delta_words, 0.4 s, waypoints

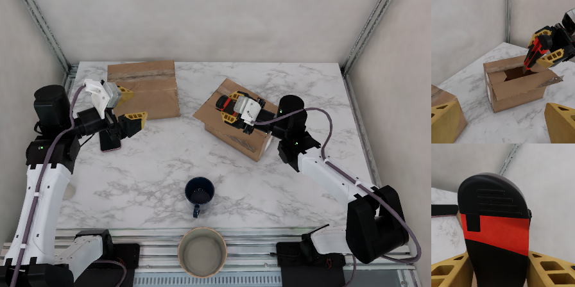R 51 685 504, -86 9 50, 39 -51 76, 39. L -177 611 447, 82 18 55, 56 0 -83, 67. Camera 973, 2 87 49, 100 -3 0

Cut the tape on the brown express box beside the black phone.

R right 3 down 24 away 1 tipaway 7 ccw 4 tipleft 1 close 39 L right 0 close 1
